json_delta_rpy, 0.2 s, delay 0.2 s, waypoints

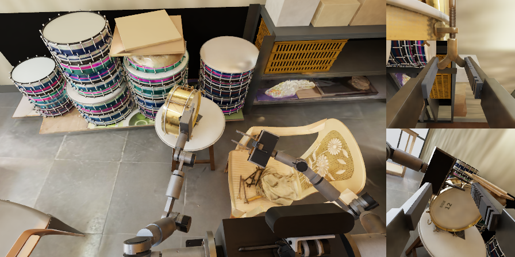R 510 -16 468, 55 84 2, 74 -49 46, 43. L 746 171 418, 95 -31 -1, 1 1 100, 31. Camera -46 230 1328, 58 -4 -81, -7 -100 1

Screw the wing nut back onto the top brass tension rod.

{"right": {"position": {"x": 0.7, "y": -0.4, "z": 0.0}, "rotation": {"roll": -0.3, "pitch": -0.5, "yaw": -0.1}}, "left": {"position": {"x": -1.8, "y": -3.8, "z": -0.1}, "rotation": {"roll": -0.2, "pitch": -0.3, "yaw": 0.0}, "grip": 0.00}}
